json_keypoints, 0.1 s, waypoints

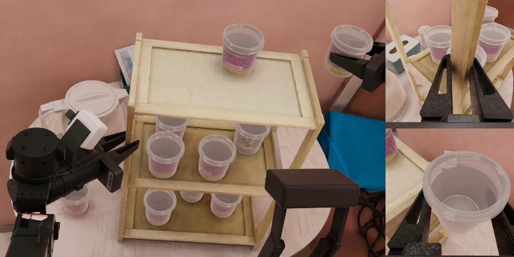R 332 -197 462, 77 57 -28, 60 -80 0, 58. L 255 169 329, 60 -79 -13, -80 -60 -1, 20. Camera -250 218 954, 64 -19 -75, -14 -98 13
{"right": {"points": [239.5, -265.4, 495.5, 308.8, -165.4, 462.1, 355.4, -227.9, 462.4]}, "left": {"points": [183.2, 264.0, 344.7, 238.8, 157.0, 328.7, 270.6, 180.9, 329.2]}}

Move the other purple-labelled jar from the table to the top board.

{"right": {"points": [229.8, -255.0, 508.5, 298.1, -155.8, 476.4, 340.6, -207.5, 476.9]}, "left": {"points": [182.9, 263.7, 345.3, 241.9, 159.3, 328.9, 267.7, 178.8, 328.9]}}
